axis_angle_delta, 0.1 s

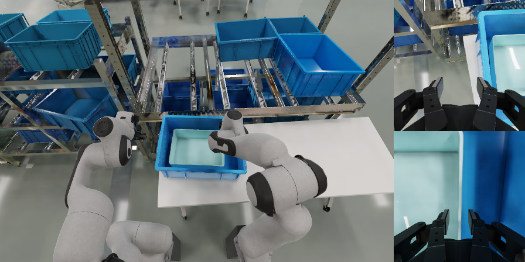R 461 -141 93, 0 7 -100, -9 -99 -7, 30. L 433 298 313, 42 -6 -90, -14 -99 -1, 51. Camera -104 6 1182, 54 0 -84, -4 -100 -3

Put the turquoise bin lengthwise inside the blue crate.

right position: -0.5 -0.2 5.9; rotation: -0.27 0.27 0.93 0.6; gripper: 3.0
left position: 0.0 0.0 0.0; gripper: 5.1
